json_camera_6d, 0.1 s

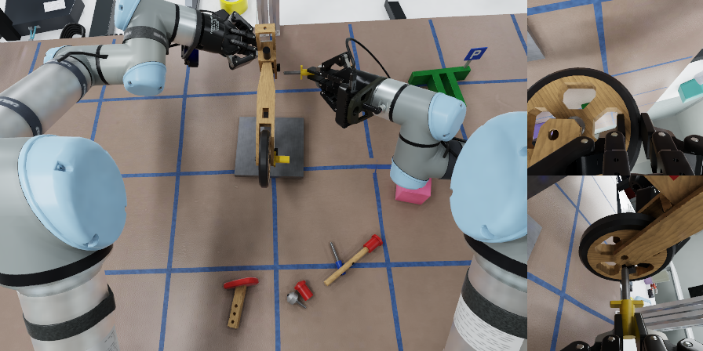R 114 -231 800, -68 -44 59, -5 -77 -63, 14. L -1 -298 830, 86 6 52, -4 -98 17, 18. Camera 801, -6 -41 -91
{"right": {"position": [0.114, -0.231, 0.800], "rotation": [-0.733, 0.457, -0.503, -0.050, -0.774, -0.631], "gripper": 0.014}, "left": {"position": [-0.001, -0.298, 0.830], "rotation": [-0.517, 0.169, 0.839, -0.040, -0.984, 0.174], "gripper": 0.018}}

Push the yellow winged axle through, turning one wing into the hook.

{"right": {"position": [0.114, -0.231, 0.800], "rotation": [-0.733, 0.457, -0.503, -0.050, -0.774, -0.632], "gripper": 0.000}, "left": {"position": [-0.001, -0.295, 0.828], "rotation": [-0.515, 0.170, 0.840, -0.039, -0.984, 0.175], "gripper": 0.000}}
